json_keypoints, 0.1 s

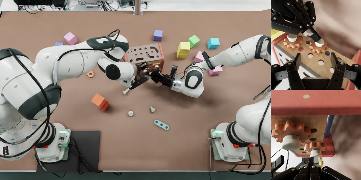R 380 -50 90, 42 91 -8, -12 -3 -99, 0. L 387 -14 135, 46 -40 -79, -27 79 -55, 67. Camera -87 27 1040, 35 0 -94, 0 -100 0
{"right": {"points": [330.3, -158.4, 99.5, 381.5, -49.4, 99.8, 378.9, -50.0, 79.6]}, "left": {"points": [332.6, 33.9, 230.2, 375.6, 20.2, 110.7, 399.3, -48.6, 159.1]}}

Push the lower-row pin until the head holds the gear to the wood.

{"right": {"points": [335.7, -155.0, 99.1, 385.9, -45.5, 96.8, 382.8, -46.4, 77.1]}, "left": {"points": [332.5, 34.0, 230.2, 375.5, 20.0, 110.9, 399.1, -48.3, 159.0]}}
